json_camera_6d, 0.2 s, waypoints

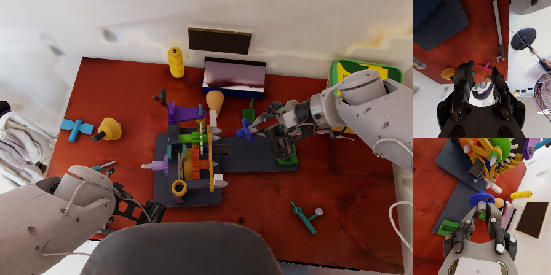R 124 -24 757, -76 21 62, -40 -90 -19, 18. L -214 162 722, -5 24 97, -38 89 -24, 36. Camera 852, 0 -37 -93
{"right": {"position": [0.124, -0.024, 0.757], "rotation": [-0.516, 0.389, -0.763, -0.402, -0.897, -0.186], "gripper": 0.018}, "left": {"position": [-0.214, 0.162, 0.722], "rotation": [0.924, 0.379, -0.048, -0.379, 0.893, -0.243], "gripper": 0.036}}

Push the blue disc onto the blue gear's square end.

{"right": {"position": [0.118, -0.013, 0.770], "rotation": [-0.436, 0.424, -0.794, -0.323, -0.897, -0.302], "gripper": 0.000}, "left": {"position": [-0.229, 0.189, 0.743], "rotation": [0.971, 0.237, -0.045, -0.238, 0.909, -0.344], "gripper": 0.037}}
